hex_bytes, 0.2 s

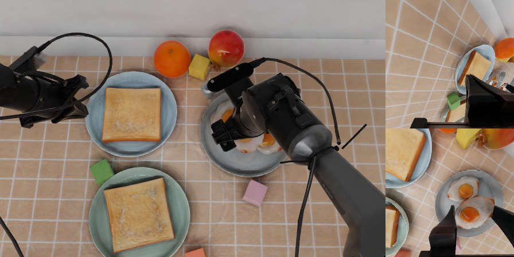R 93 700 257, -4 98 21, 87 -7 48, 76. L -215 693 287, 42 89 16, 81 -45 36, 0. Camera 757, -1 94 34, 100 1 0

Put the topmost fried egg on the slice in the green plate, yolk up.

7FB805809800800800430800800800800800800FFF
